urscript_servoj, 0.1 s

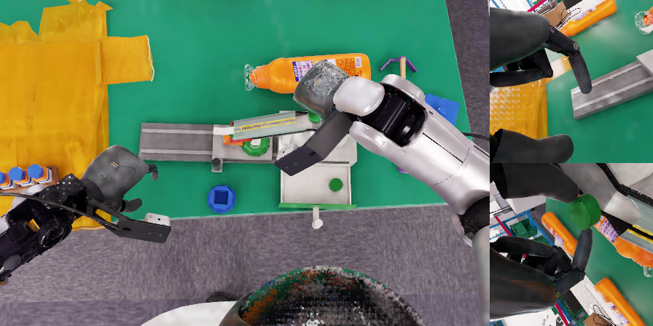R joints -58 -21 57 -95 44 65 5, 434 -129 214, 14 -20 -97, 69 72 -5, 28, tips 26 125 113, 34 127 152, 23 95 76, -2 102 77, -25 106 74. L joints -20 50 -45 -115 -32 -28 9, 309 205 133, 0 -16 -99, -85 52 -9, 45, tips 48 -119 121, 48 -137 149, 20 -97 66, 0 -104 68, -17 -108 66. Camera 145 9 985, 24 0 -97, -1 -100 0
servoj([-1.0197, -0.3640, 0.9872, -1.6535, 0.7652, 1.1339, 0.0849]) # right
rq_move(186) # right
set_thumb([0.026, 0.125, 0.113]) # right
set_index([0.034, 0.127, 0.152]) # right
set_middle([0.023, 0.095, 0.076]) # right
set_ring([-0.002, 0.102, 0.077]) # right
set_little([-0.025, 0.106, 0.074]) # right
servoj([-0.3542, 0.8746, -0.7930, -2.0153, -0.5635, -0.4824, 0.1552]) # left
rq_move(140) # left
set_thumb([0.048, -0.119, 0.121]) # left
set_index([0.048, -0.137, 0.149]) # left
set_middle([0.020, -0.097, 0.066]) # left
set_ring([0.000, -0.104, 0.068]) # left
set_little([-0.017, -0.108, 0.066]) # left

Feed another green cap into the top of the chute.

servoj([-0.9941, -0.3543, 1.0074, -1.6259, 0.7747, 1.0948, 0.0866]) # right
rq_move(196) # right
set_index([0.034, 0.128, 0.152]) # right
rq_move(129) # left
set_thumb([0.048, -0.119, 0.120]) # left
